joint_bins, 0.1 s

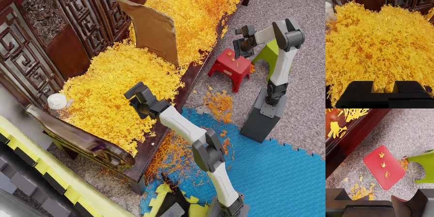R joints -44 104 46 -3 3 6, 242 -554 304, 30 -38 -87, -78 -62 0, 55. L joints -21 126 111 -30 -2 -2, 535 113 464, 67 -23 -70, -31 -95 1, 9. Camera 149 631 1592, 23 -45 -86, -89 -46 0

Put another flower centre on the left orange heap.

128 128 128 128 128 128 188 130 137 142 128 129 128 16
